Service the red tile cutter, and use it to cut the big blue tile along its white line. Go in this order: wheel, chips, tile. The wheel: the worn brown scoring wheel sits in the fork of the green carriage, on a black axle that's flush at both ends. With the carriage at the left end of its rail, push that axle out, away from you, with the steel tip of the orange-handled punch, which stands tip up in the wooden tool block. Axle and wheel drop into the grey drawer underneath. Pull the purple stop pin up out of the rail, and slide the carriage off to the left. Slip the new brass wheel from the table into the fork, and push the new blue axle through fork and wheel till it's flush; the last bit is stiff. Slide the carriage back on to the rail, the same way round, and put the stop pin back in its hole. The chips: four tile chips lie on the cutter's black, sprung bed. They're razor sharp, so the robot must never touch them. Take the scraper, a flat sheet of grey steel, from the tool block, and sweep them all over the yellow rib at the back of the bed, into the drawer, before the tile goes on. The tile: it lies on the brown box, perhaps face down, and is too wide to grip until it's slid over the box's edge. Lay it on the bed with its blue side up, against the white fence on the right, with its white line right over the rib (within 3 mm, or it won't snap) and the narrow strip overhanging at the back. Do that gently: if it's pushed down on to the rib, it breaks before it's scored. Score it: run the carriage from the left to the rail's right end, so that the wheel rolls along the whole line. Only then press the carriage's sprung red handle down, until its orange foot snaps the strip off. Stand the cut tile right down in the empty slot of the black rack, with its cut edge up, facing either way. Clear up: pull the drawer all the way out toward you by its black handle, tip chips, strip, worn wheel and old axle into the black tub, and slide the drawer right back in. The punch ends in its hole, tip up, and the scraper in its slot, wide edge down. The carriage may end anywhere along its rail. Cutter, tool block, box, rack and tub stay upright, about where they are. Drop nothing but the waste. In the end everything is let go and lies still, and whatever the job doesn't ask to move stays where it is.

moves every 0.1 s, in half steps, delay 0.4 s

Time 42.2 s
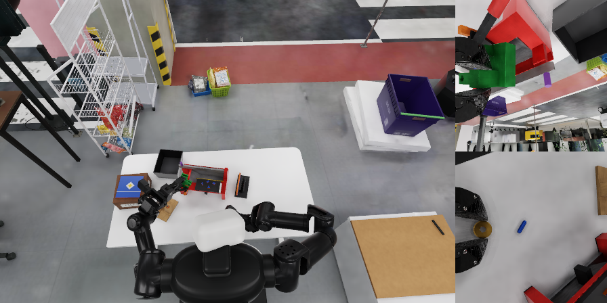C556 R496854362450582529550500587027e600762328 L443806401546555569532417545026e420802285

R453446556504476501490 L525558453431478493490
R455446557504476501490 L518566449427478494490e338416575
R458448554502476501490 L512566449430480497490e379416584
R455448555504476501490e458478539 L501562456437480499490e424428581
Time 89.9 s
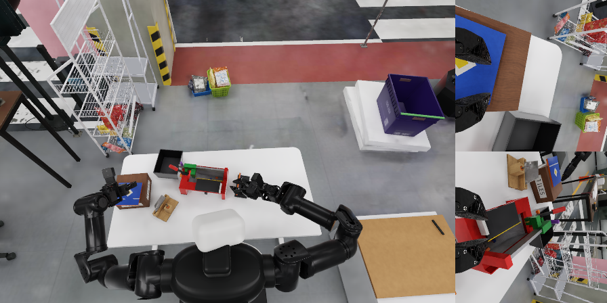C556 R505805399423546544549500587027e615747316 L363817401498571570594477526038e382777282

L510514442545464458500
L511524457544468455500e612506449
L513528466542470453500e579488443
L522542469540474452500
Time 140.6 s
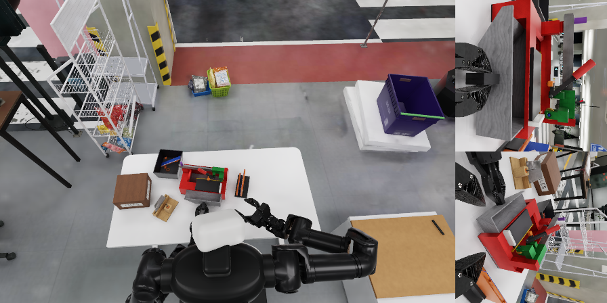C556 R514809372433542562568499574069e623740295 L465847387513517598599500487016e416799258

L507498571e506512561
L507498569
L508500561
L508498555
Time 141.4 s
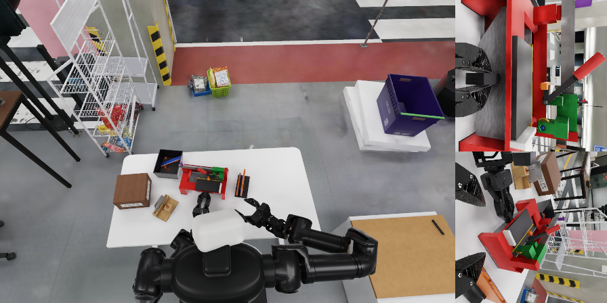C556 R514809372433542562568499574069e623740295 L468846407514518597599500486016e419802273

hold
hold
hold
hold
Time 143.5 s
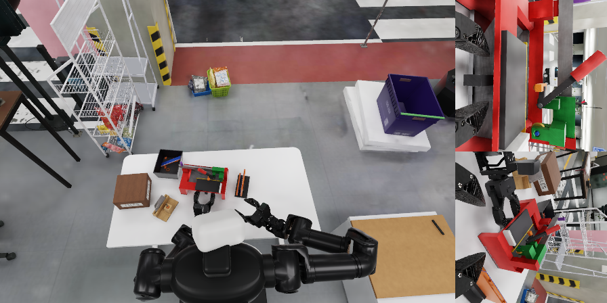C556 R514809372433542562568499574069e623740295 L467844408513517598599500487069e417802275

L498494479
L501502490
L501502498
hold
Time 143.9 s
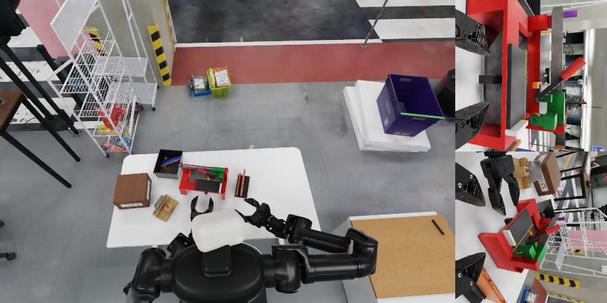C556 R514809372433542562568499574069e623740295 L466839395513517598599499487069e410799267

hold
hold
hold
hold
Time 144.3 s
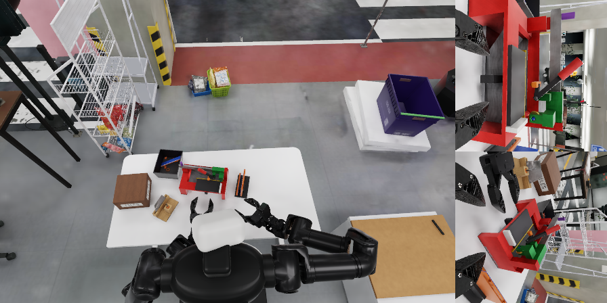C556 R514809372433542562568499574069e623740295 L466839394513517598599500487069e410799265

hold
hold
hold
hold
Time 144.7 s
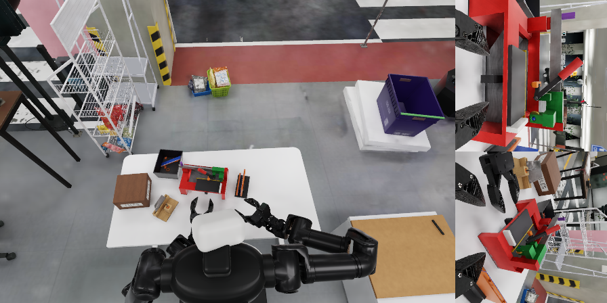C556 R514809372433542562568499574069e623740295 L466839394513517598599500487069e410799265

hold
hold
hold
hold
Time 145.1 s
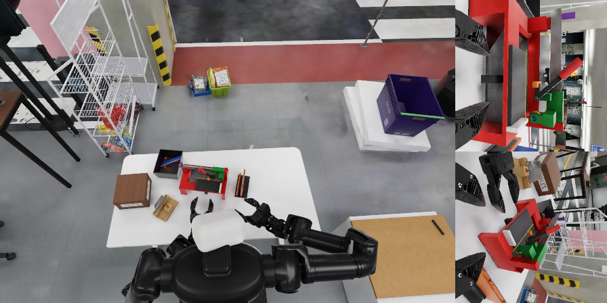C556 R514809372433542562568499574069e623740295 L466839394513517598599500487069e410799265

done
